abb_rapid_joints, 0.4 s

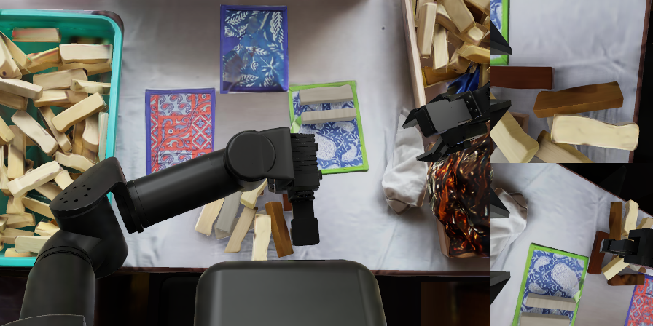R joints -26 -63 42 -99 0 2 79, 374 -276 194, -15 41 -90, 94 34 -1, 55. L joints -40 12 -77 -84 -52 -17 -83, 309 -58 78, -1 -1 -100, -9 100 -1, 48. Camera 146 33 1171, 19 0 -98, 0 -100 0
T_ROB_R: MoveAbsJ [-26.2,-62.7,41.7,-99.2,0.1,2.4,79.2], vmax, fine, tool0;
T_ROB_R: g_MoveTo 54.9;
T_ROB_L: MoveAbsJ [-39.7,11.9,-76.7,-83.6,-52.0,-17.1,-83.0], vmax, fine, tool0;
T_ROB_L: g_MoveTo 47.5;

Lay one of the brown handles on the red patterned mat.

T_ROB_R: g_MoveTo 55.4;
T_ROB_L: MoveAbsJ [-40.2,10.6,-78.2,-80.2,-52.8,-18.1,-81.0], vmax, fine, tool0;
T_ROB_L: g_MoveTo 48.7;
